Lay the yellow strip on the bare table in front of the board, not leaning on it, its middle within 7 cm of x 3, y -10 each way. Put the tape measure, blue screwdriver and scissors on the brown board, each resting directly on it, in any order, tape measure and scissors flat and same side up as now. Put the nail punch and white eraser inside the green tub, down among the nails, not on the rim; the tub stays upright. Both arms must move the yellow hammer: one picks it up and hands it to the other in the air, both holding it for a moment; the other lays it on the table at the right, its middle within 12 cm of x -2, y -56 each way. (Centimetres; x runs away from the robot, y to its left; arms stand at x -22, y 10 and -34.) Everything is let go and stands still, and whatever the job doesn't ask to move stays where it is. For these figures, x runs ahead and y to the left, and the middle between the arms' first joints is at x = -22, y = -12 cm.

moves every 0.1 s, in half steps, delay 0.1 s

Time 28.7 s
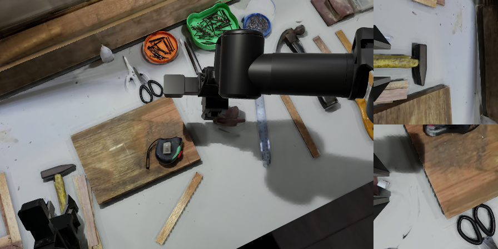C575 R512734323486599500500500600029e583641298 L422731263477571567595500532038e409649157

hold
R499508497500502500500
R500512496
R498512495500504500500
R497512497
R498512495
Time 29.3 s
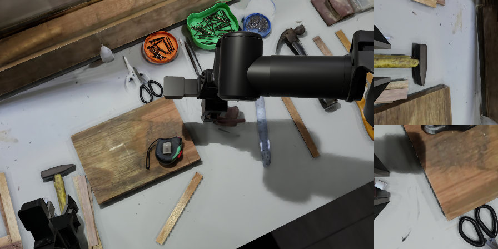C575 R512736322486599501502500600029e583643298 L422731263477571567595500532038e409649157

R500514496
R498508499
R500508500500502500500
R500510500
R498514499
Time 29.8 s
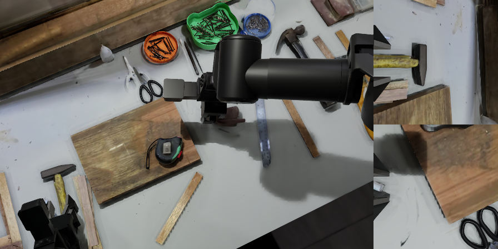C575 R512739322487599501503500600029e582644297 L422731263477571567595500532038e409649157

R498512499
R500512500
R502512501
R500510500
R501508498
